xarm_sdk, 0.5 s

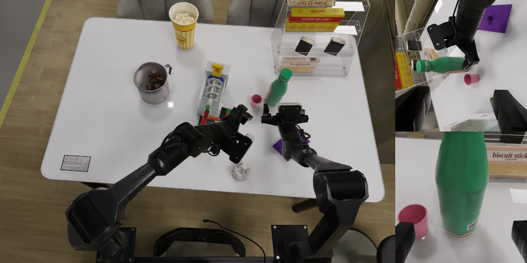R 492 -248 91, 92 4 -40, 6 -100 4, 88. L 323 -73 278, 45 -64 -62, -50 39 -77, 56. Camera 13 40 978, 38 1 -92, 6 -100 1
right.set_servo_cartesian([492.5, -247.5, 91.3, 174.3, -66.5, 8.6])
right.set_gripper_position(839)
left.set_servo_cartesian([322.8, -72.7, 278.3, -128.5, -8.4, -138.1])
left.set_gripper_position(527)

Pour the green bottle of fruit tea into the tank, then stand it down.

right.set_servo_cartesian([496.4, -250.5, 94.2, 181.2, -71.9, 3.4])
right.set_gripper_position(846)
left.set_servo_cartesian([338.9, -32.5, 276.5, -136.9, 9.5, -143.4])
left.set_gripper_position(531)
